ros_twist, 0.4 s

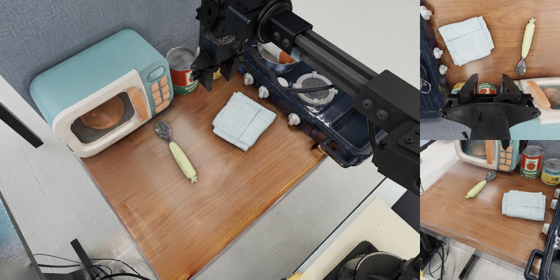R 399 -6 161, 9 3 -100, 3 100 3, 39. Camera 154 198 545, 36 -29 -89, -61 -79 1

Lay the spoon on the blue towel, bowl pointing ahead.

twist: {linear: {x: -0.018, y: 0.094, z: -0.068}, angular: {x: -0.01, y: 0.06, z: -0.06}}
gripper: {position: 0.041}
